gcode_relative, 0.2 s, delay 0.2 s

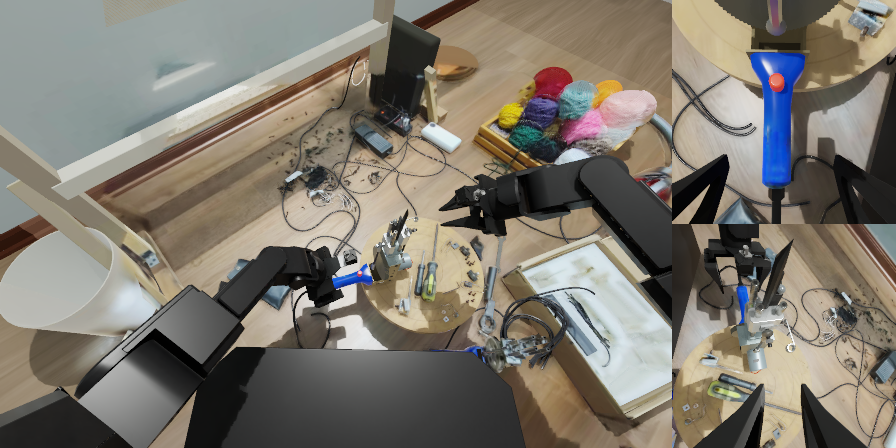R 524 -174 275, 19 64 -74, 96 6 29, 27. L 467 43 59, 14 -46 -88, -96 -29 0, 81. Base. Camera 218 28 768, 50 2 -87, 2 -100 -1

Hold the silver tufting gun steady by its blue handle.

T1 G91 G1 X-1.9 Y7.5 Z-0.7 A-1.1 B0.5 C4.8 S18.2
T2 G91 G1 X0.7 Y-8.9 Z-15.2 A0.1 B0.5 C0.0 S80.3
